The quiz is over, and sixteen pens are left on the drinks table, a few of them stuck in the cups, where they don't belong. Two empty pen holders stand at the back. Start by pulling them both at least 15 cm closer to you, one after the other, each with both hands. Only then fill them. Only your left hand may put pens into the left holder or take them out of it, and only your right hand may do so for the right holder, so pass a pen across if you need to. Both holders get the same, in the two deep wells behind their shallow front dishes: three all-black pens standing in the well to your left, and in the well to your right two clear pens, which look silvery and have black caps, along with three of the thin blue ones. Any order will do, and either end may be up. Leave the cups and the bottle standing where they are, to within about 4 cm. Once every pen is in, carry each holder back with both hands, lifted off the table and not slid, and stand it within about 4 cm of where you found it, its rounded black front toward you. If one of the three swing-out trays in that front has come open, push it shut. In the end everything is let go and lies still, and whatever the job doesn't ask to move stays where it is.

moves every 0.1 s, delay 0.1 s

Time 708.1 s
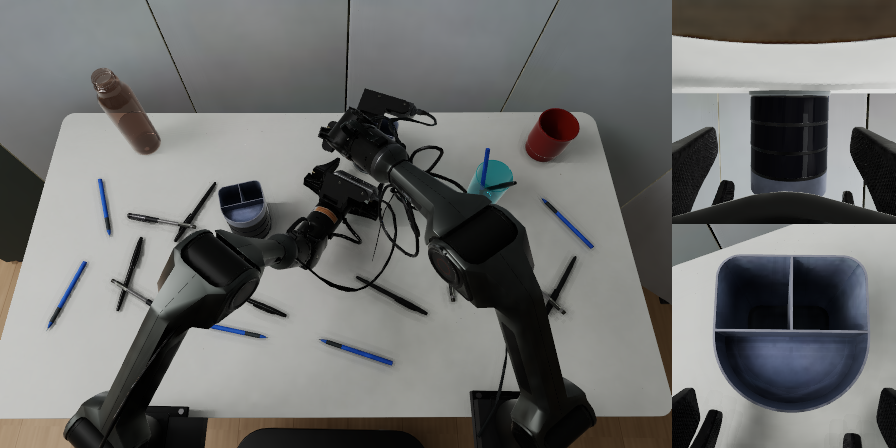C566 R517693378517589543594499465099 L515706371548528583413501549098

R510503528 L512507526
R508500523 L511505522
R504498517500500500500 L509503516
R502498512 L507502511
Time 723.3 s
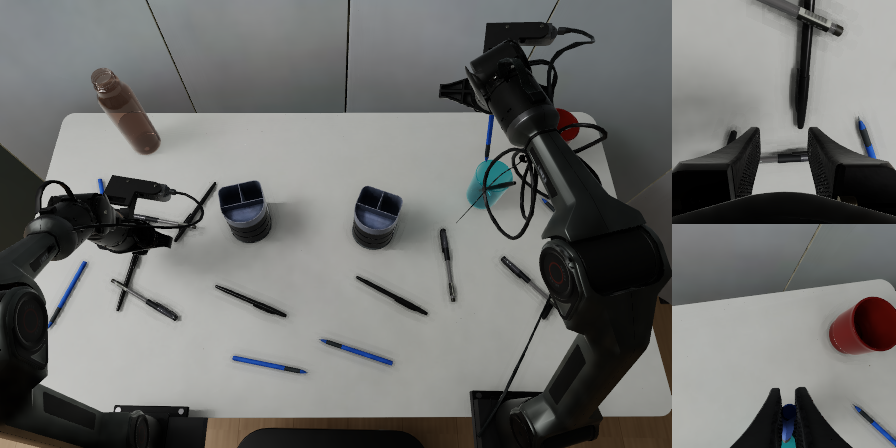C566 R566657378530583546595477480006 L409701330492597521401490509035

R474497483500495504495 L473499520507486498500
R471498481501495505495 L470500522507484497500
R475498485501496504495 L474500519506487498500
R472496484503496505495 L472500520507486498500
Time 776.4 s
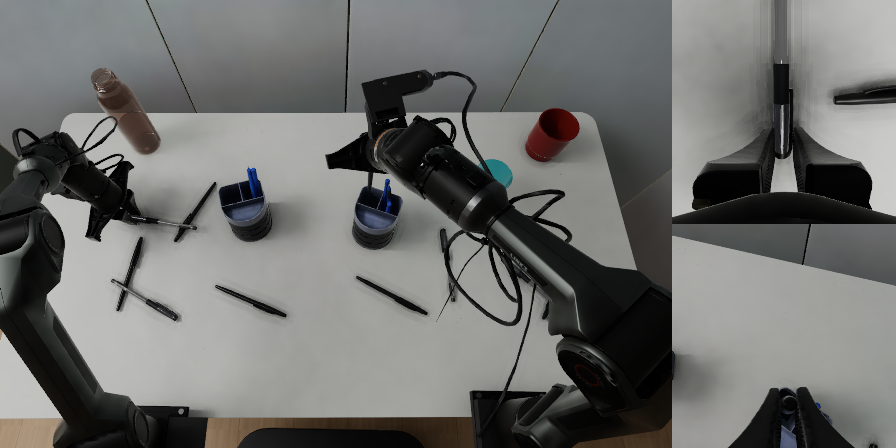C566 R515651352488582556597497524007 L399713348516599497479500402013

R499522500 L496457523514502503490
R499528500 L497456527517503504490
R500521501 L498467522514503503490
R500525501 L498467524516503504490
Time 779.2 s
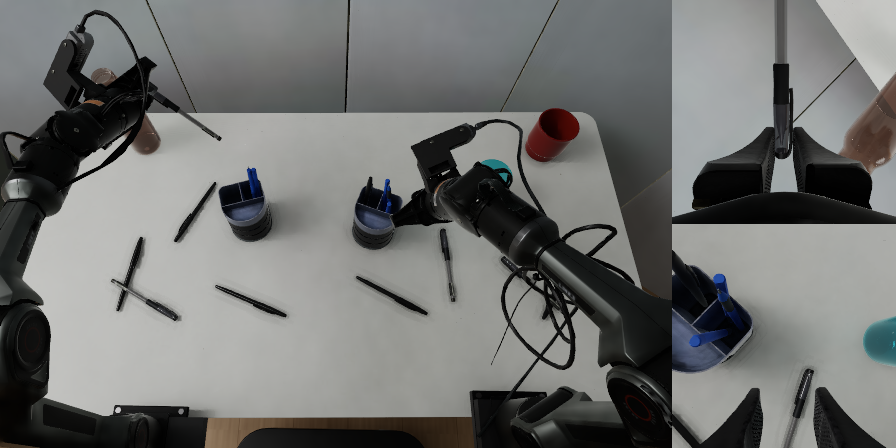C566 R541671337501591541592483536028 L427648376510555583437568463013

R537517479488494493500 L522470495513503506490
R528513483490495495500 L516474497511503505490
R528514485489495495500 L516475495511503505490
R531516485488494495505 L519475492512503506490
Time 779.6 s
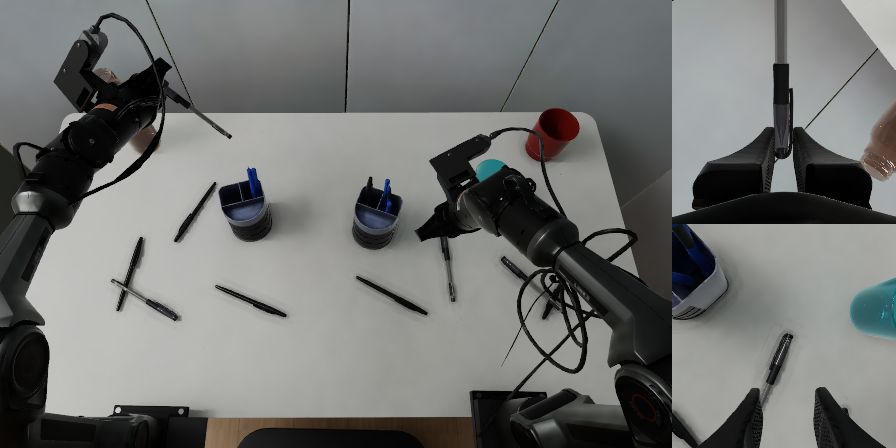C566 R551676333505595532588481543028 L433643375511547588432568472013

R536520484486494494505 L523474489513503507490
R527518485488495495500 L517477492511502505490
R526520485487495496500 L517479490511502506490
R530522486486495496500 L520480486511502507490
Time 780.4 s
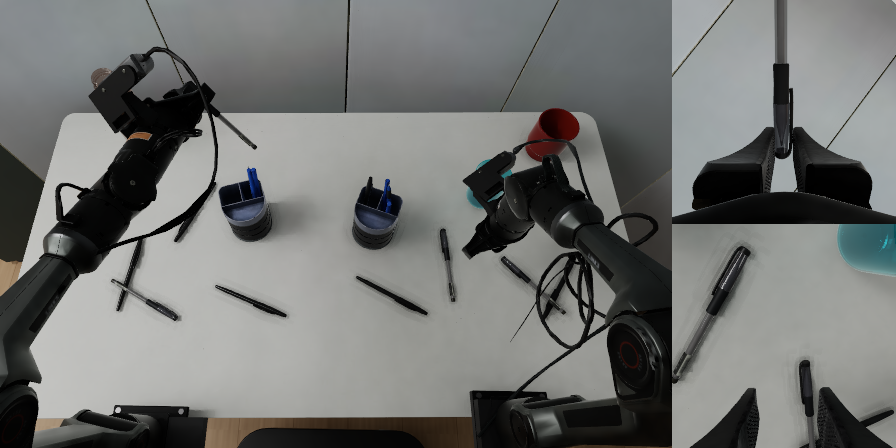C566 R573688327513599509580484558032 L449637365513532594421560490013

R534525484482495497500 L521491474509501512490
R534525485483495497500 L520495471509501514490
R528520488486495497500 L515496475507500512490
R523521489488496498500 L513499475506499514490
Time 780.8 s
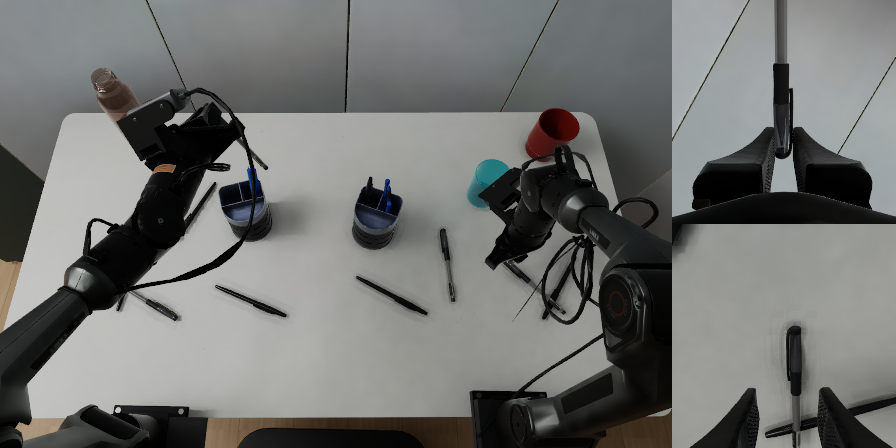C566 R583697323516598492577493564032 L457638356512527596413548497013

R519523489489497499500 L513502472506499516490
R513525491492498499500 L510505471505498518490
R507525494495499500500 L507506473505497519490
R503517497 L502500484504498513490
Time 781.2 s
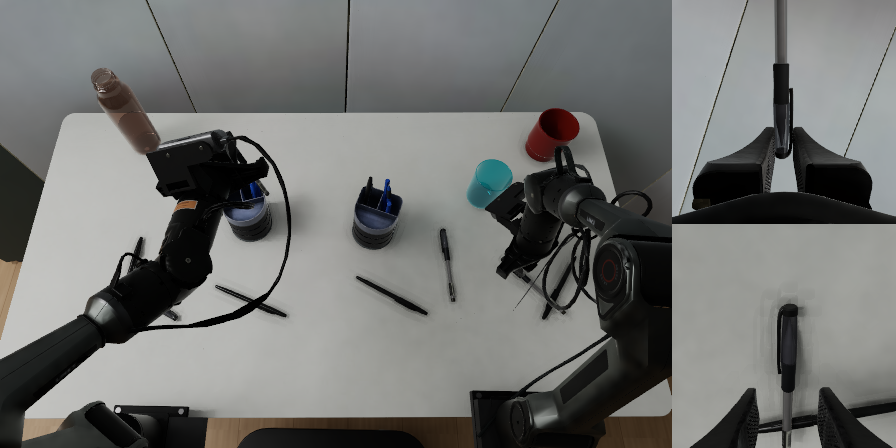C566 R589705320518597482575498566032 L462642347508525596405531499013

R501516496 L500500488504497512490
R501516495 L501502488504497514490
R501513494 L501501491504497511490
R502511494 L501505497503496512490
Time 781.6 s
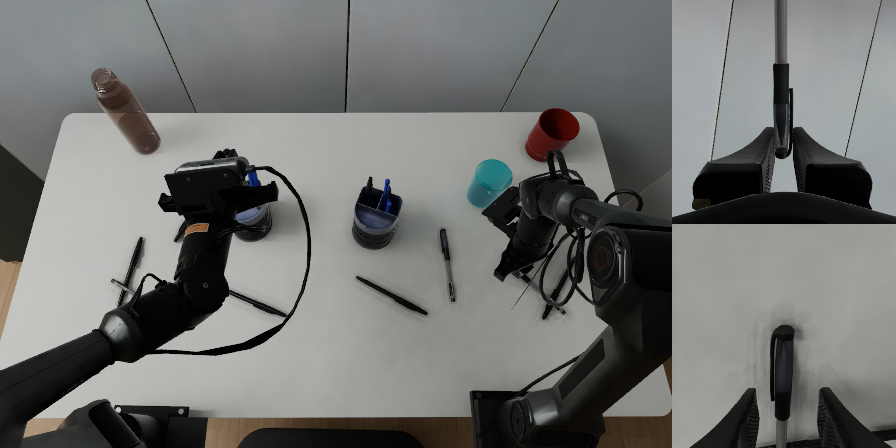C566 R589710321518597482574499568032 L463644341502523597401516498013

R502509494 L501507502503495512490
R501508494 L501507503503495511490
R501506494 L501504505503497507490
R501505494 L501501506503498503490
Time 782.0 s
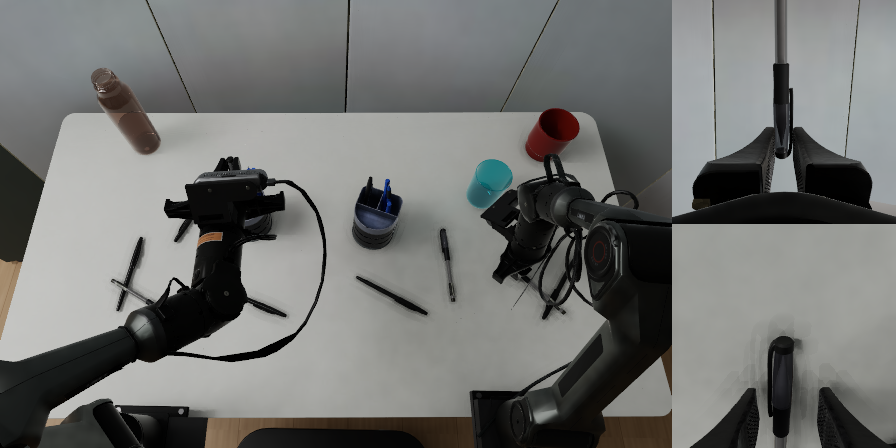C566 R590713321518597483574498568032 L463648341495522598400503494013

R501504494 L501500507503499501490
R501503494 L502499508503499501490
R500503494 L502499509503499500490
R500503494 L501497508504499500490
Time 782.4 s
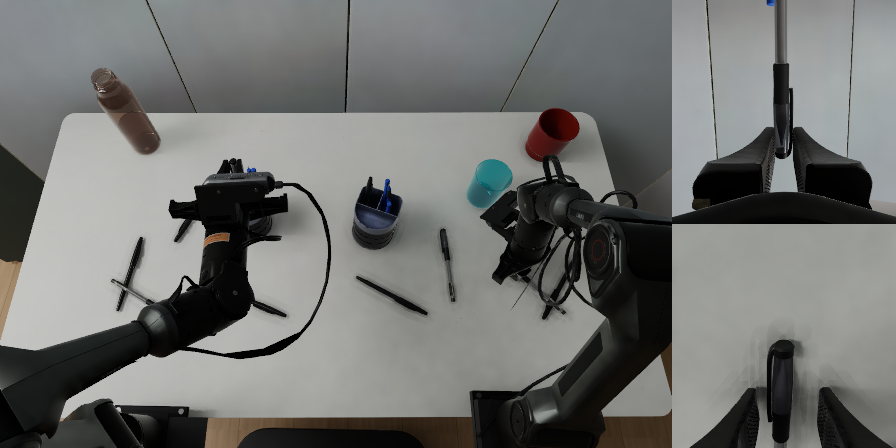C566 R590713321518597483574498568032 L464651342494522597400499494013

R500503494 L500494506504499499490
R501502495 L500492505504499498490
R501501497 L500492504503499498490
R500500498 L500493504503500499490
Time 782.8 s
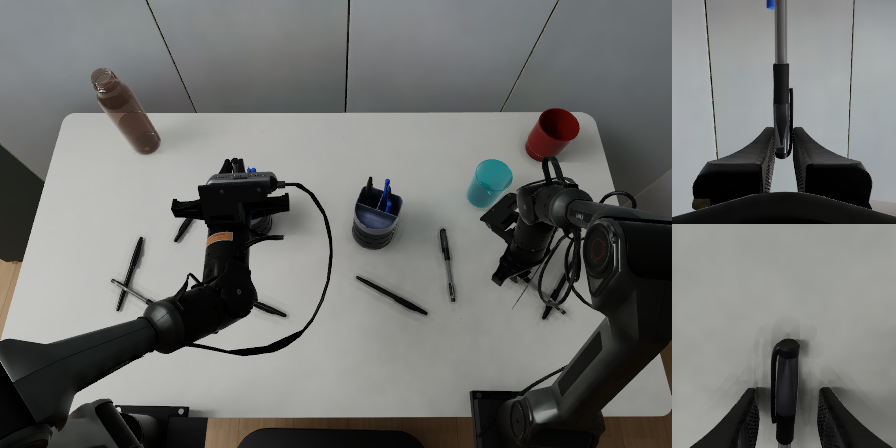C566 R590714320518597481574499567032 L464652343493521598400499493013

R500500498 L500492504503500499490
L500493503
L500495502
L500498501
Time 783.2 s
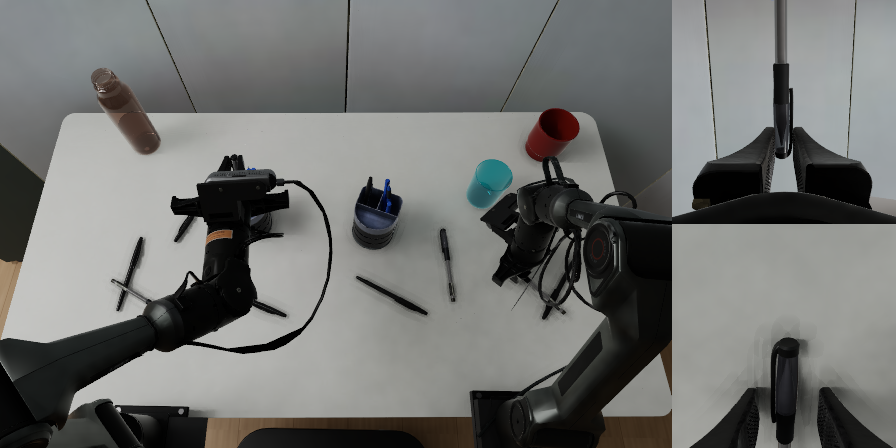C566 R590714320518597481574499567032 L464650344493519598400499493013

hold
hold
hold
hold
R500500499500500500468 L499500505
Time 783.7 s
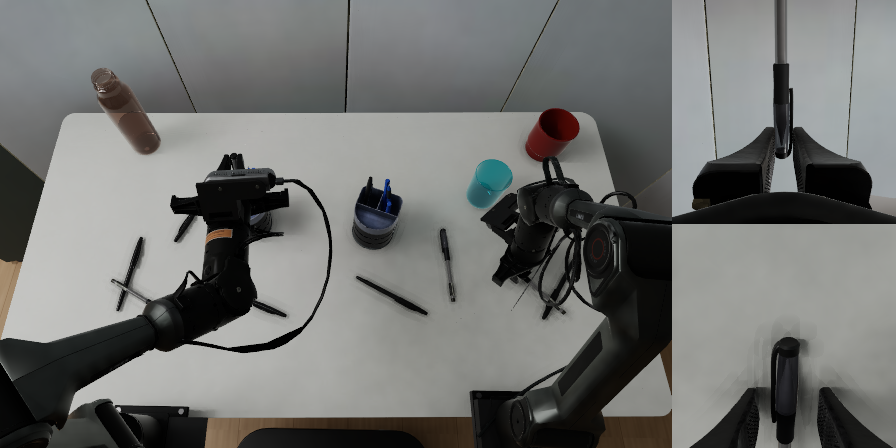C566 R590714320518597481574499567032 L464650344493518598400500493013

R499500499500500500468 L498501509
R499500500500500500482 L497502516
R500501500500500500488 L497503521
R500500500500500500488 L497504522
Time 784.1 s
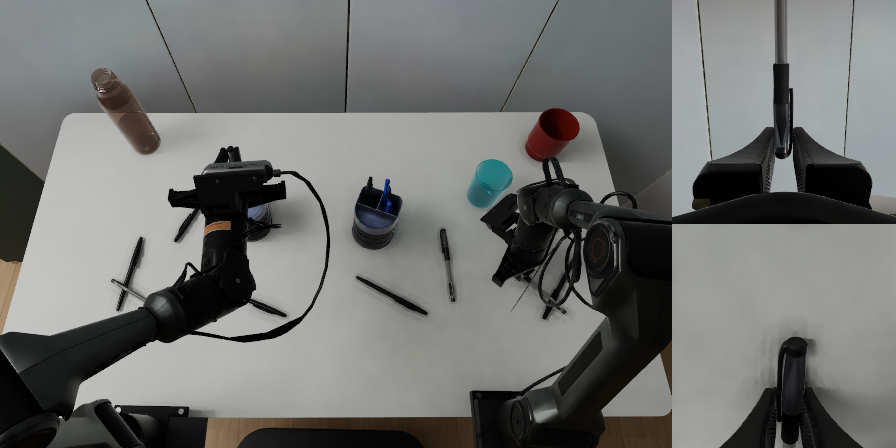C566 R590714320518597481574499567013 L462649348492517598400500492013

R499499500500500500488 L498504521
R499495500 L500506515
R500491500 L501508511
R499485500 L502513505
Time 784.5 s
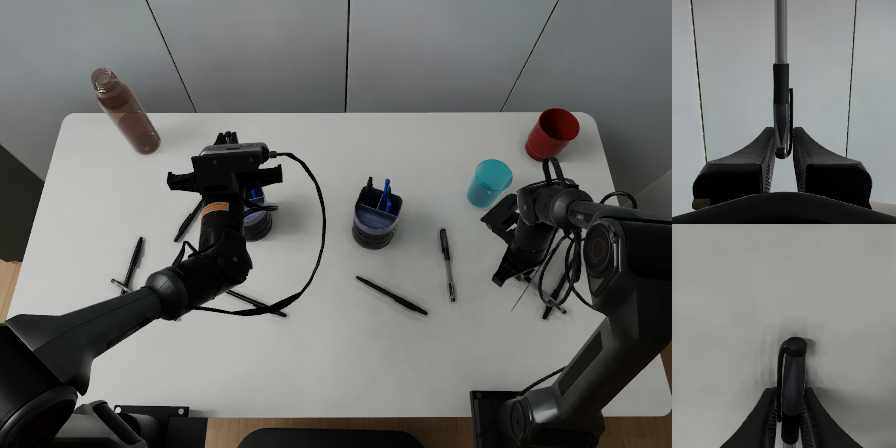C566 R590714319518596481574499567013 L461650354492517598400500492013

R498480502502500500490 L502518502
R494477506505499500490 L502524500
R490475509508499500490 L500529498
R485477510511499501490 L499535497
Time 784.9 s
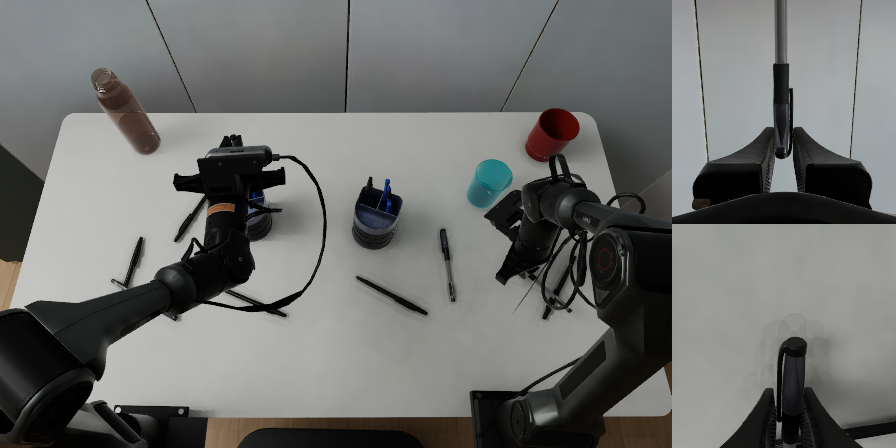C566 R590708320519597483574497567013 L462656356493518598400500493013

R482478509512499501490 L498538497
R480481509514499501490 L498539497
R479483511515499502490 L499537497
R478484512516499503490 L499530497
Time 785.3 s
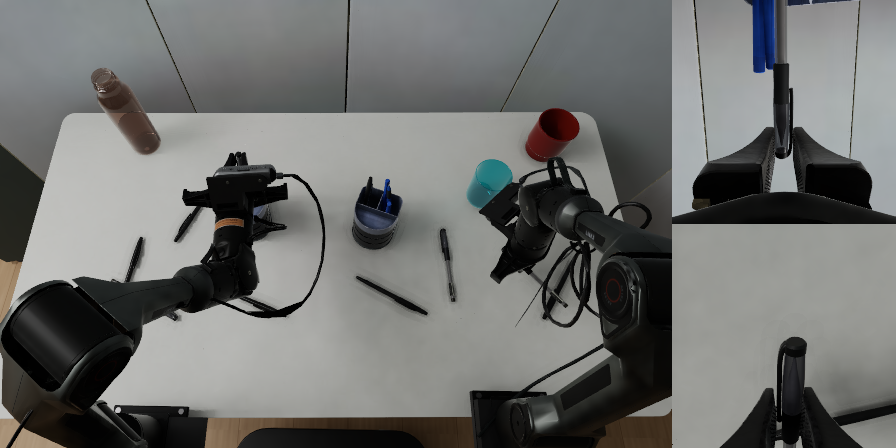C566 R585702320519598493573491567013 L461668355493519598400500493013

R478484512516499503490 L498524497
R477485511516499504490 L499516497
R477485511516499504490 L499510497
R477486510515498504490 L499505497500500501514
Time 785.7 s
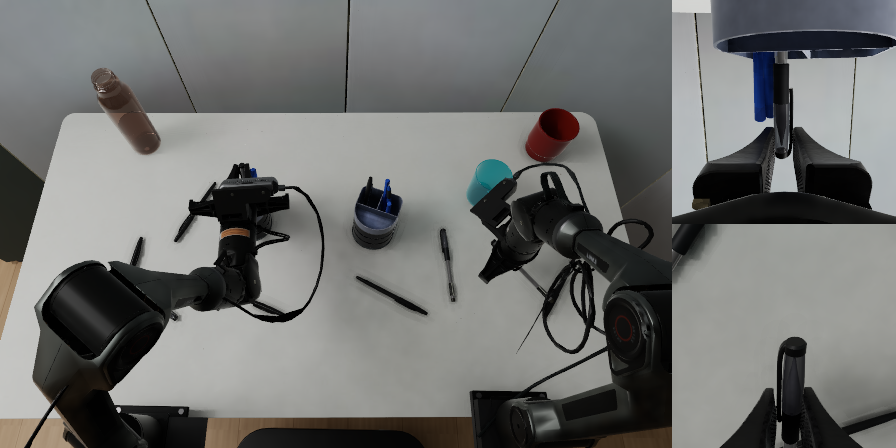C566 R579698322517598507573483566013 L461676355493519598400500493013

R477486509515498505490 L499503497500500501512
R478486509515497505490 L499495491500500501509
R477486508515497506490 L499488485
R477486508515497506490 L490480486496500495500
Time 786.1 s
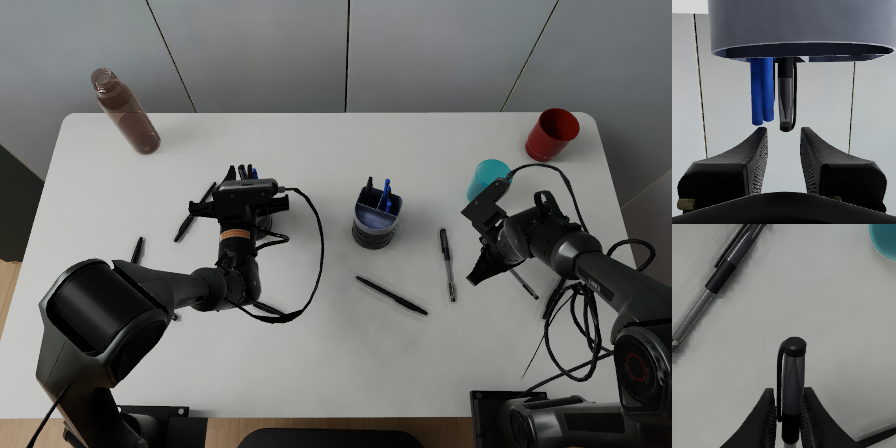C566 R572695323512597521573477564013 L461676355493518598400500493024

R476486507515497507490 L482474489493500489500
R476486507515497507490 L473482494489500484500
R476486507515497507490 L468490497487500482500
R476485506514496508490 L467499496485500482500
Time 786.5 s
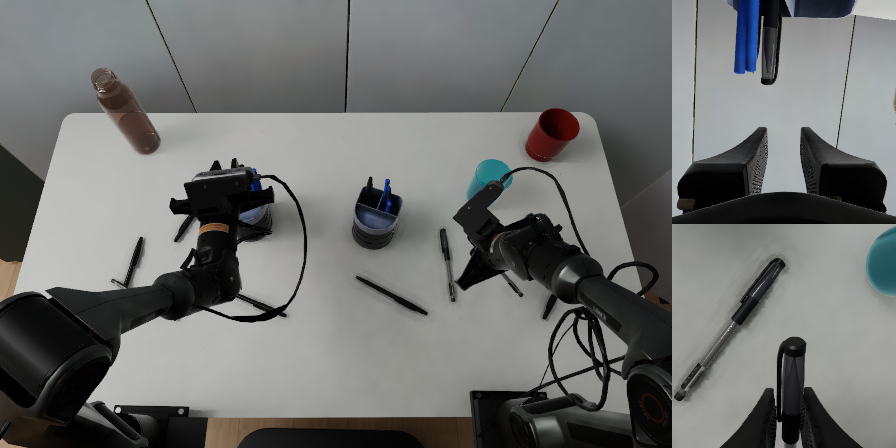C566 R566692323505594533573474563013 L455667353495524597401512492024

R475485506514496509490 L467504493484500482500
R475485505514496509490 L468509489482499483506
R474485505513497510490 L468513486481498483506
R475484505513496510490 L470517482480496485506
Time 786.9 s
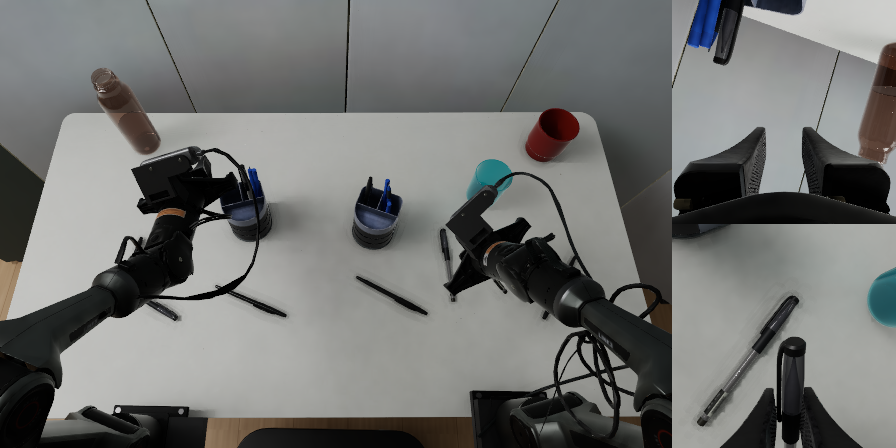C566 R559690322497590544573472562013 L443667352499541591406530485028

R475483505513496511490 L471517481480495486500
R474483505512496511490 L474517479481495487500
R474483505512496511490 L474517478481494487500
R474482504512496512490 L476518476480493489500
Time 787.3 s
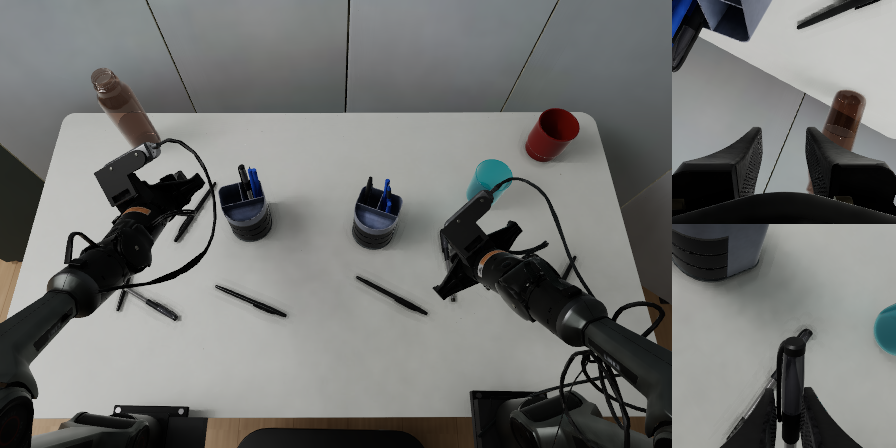C566 R553687322487584553574473561013 L432673346501560580413540471032

R474481504512495512490 L476519476480492490500
R474480504511495512490 L477519474480491491500
R474479505511495512490 L477519473480491491500
R475478505511496513490 L478520472479491492500
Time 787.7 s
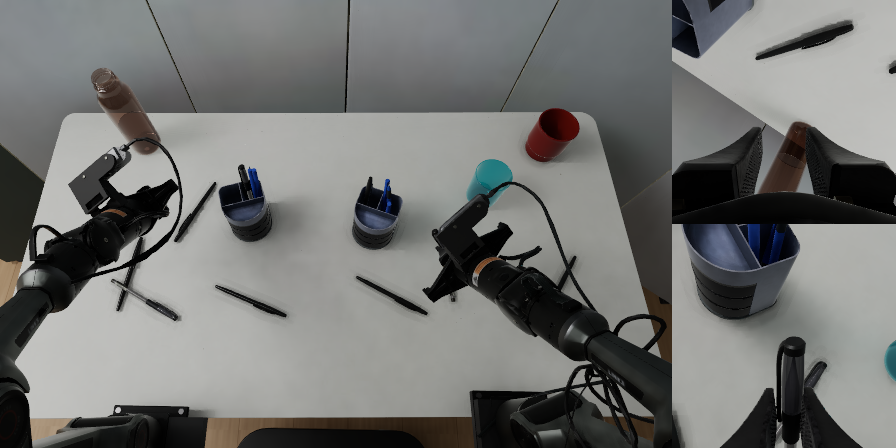C566 R546684322477577560575475561013 L423679339500576565421540453032

R475478505510496513490 L480520472479491492500
R475477505510496513490 L481521471478490492500
R475475506510495514490 L481522470478491492500
R475474506510495514490 L481521469477491493500
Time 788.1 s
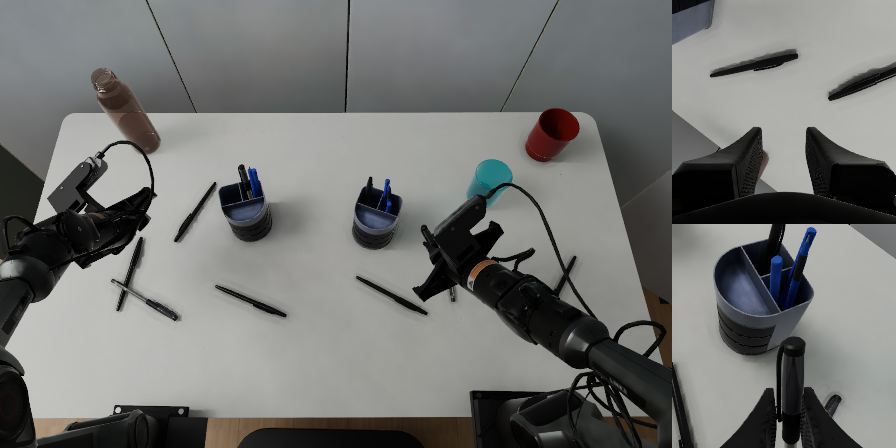C566 R540679323466569565576479562013 L415685332501589547431534436032

R475474506510495514490 L482521469477491493500
R476473506509495513490 L483520469477490493500
R476472506509495513490 L483520469477490493500
R477472507508496514490 L483522469477490493500
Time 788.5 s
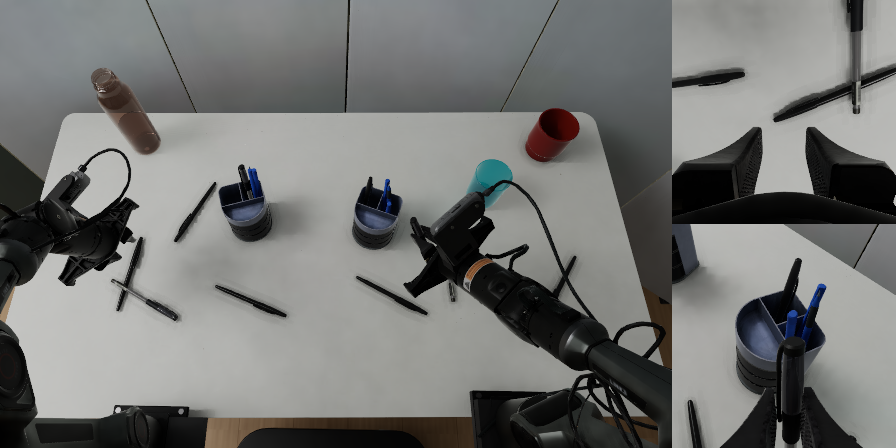C566 R534674324456559568576484563013 L407691323503597524441521422032

R476471509509495514490 L484523469477491493500
R477470511509495514490 L488526473480493494500
R477469512509495514490 L492529478483495495500
R478467513509495514490 L498528485490497496500
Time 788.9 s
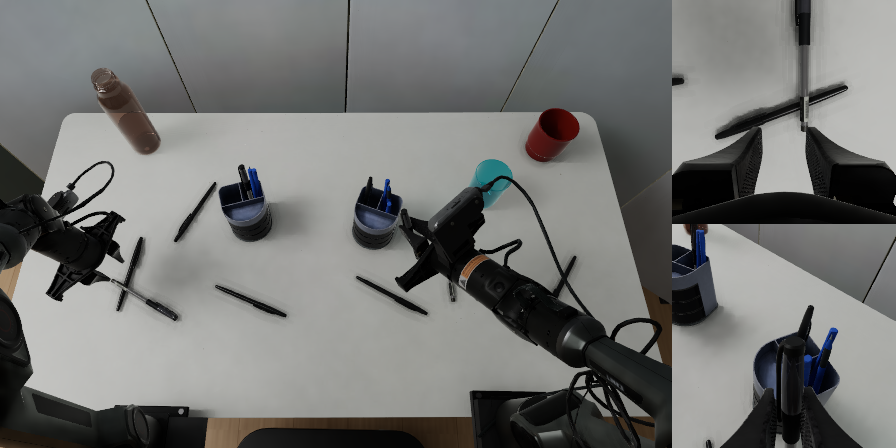C566 R528668326447548569575490565013 L401699316507600503450506414032

R480467515509496515490 L501525491494499498500
R482469516508496514490 L503522495497500498500
R485472515508496512490 L504520495
R488476512506497509490 L505515495
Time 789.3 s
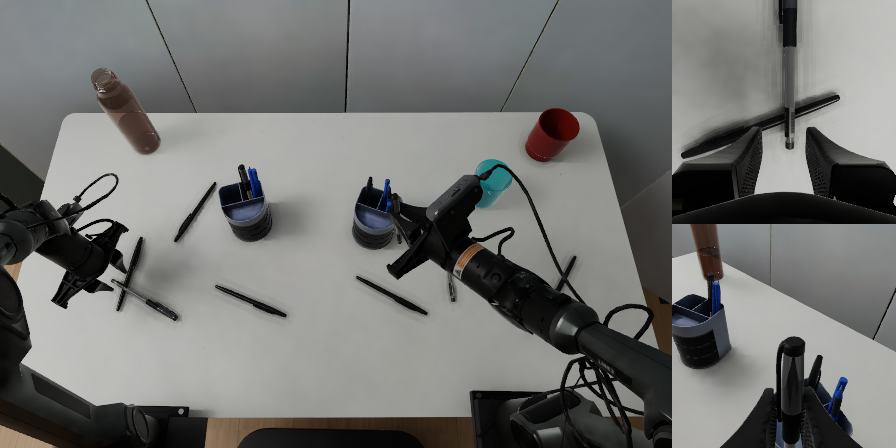C566 R523661330439537570574496567013 L400707314508600497451501413032

R490479511506498508490 L505512494
R491482511505498507490 L506509495
R492483511505498507490 L506508495
R493483510505498506490 L506507494
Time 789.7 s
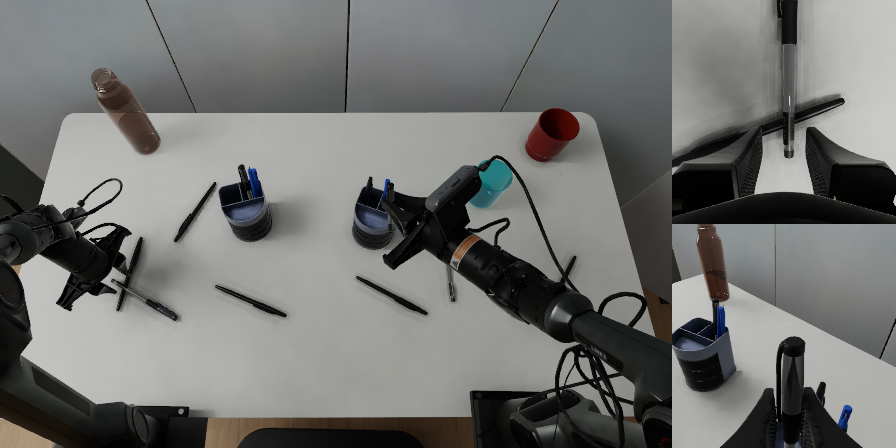C566 R521659333436531570573498568013 L399710314508600497452501412032

R494485510505498506490 L506506494
R494488510505498505490 L507506494
R495489510505498505490 L507506495
R495489508504499504490 L507505495
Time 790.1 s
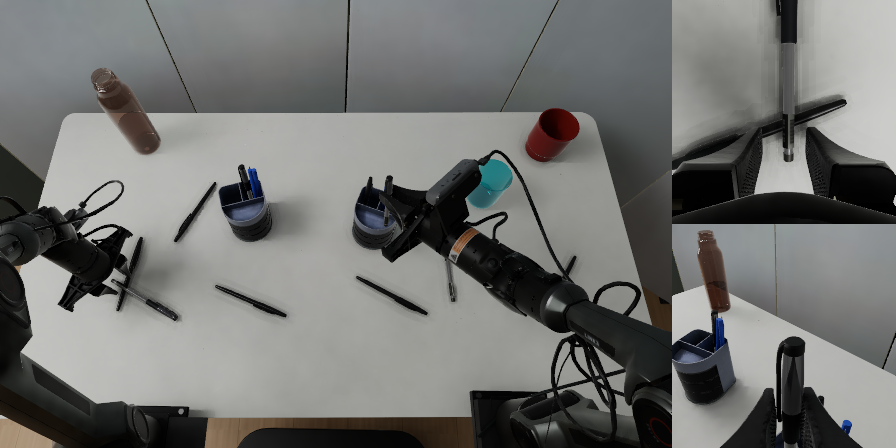C566 R520658335434528570573501568013 L399712314507600497452501412032

R496488506504499503490 L507503495
R496488504504499502490 L507503495
R496488503504499502490 L507503495
R496489503504499502490 L506503495
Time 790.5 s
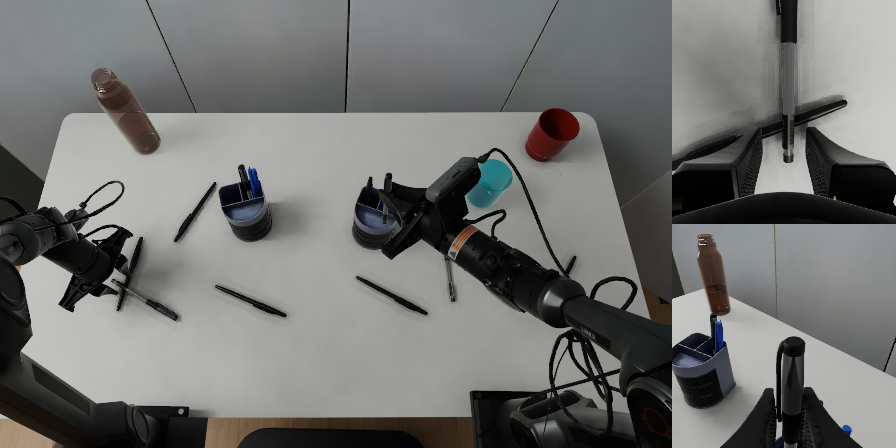C566 R520658336434527570573501568013 L400712314508600497452501412032

R496489503504499502490 L505503495
R497490502504499502490 L504502495
R498493502503499501490 L503502495
R499497501 L503502495
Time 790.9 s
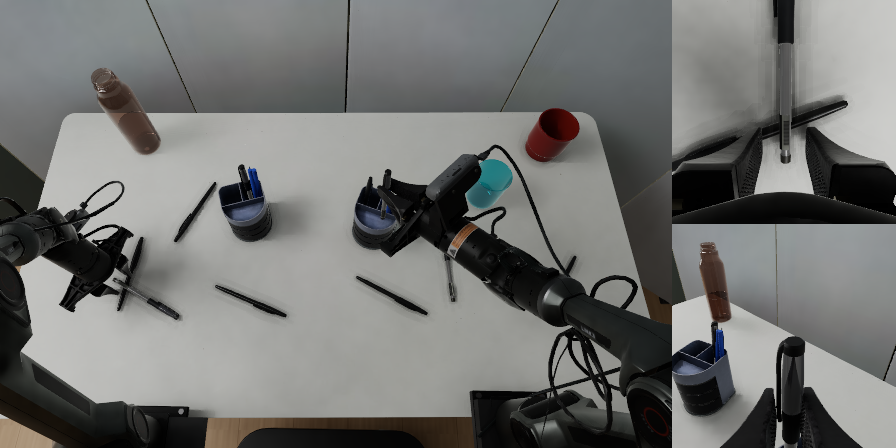C566 R519656337433524570572500569013 L400712314508600497452501412032

L503502495
L503502495
L503502496
L503502496
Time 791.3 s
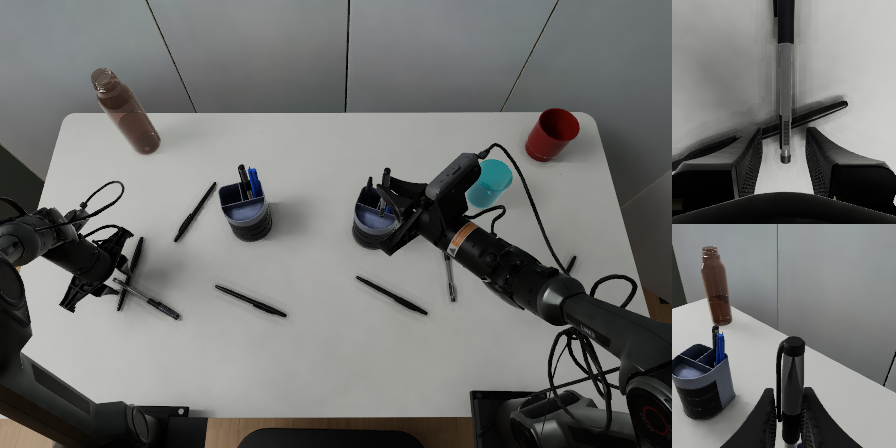C566 R519655337433523570572499569013 L400712314508600497452502412032

L503502496
L503502496
L503502496
L503502496
L503502496
R502501504 L503502496499500500468
R503502508 L503502496499500500468
R505503515 L502503494498500500482
R507503520499500501490 L501502493497500500494
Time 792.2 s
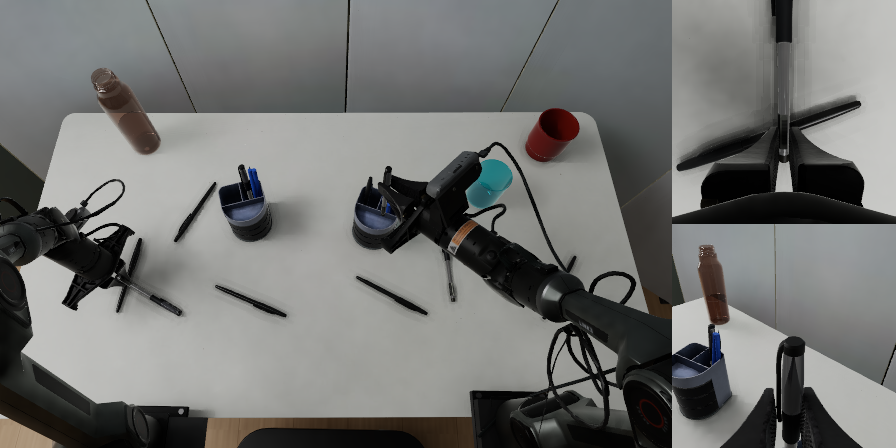C566 R520656339433524571572499569013 L400712315508600499452503412007

R507502521 L500501494498500500494
R507502519 L500500495498501500494
R505504513 L501495495
R503506509 L501490495
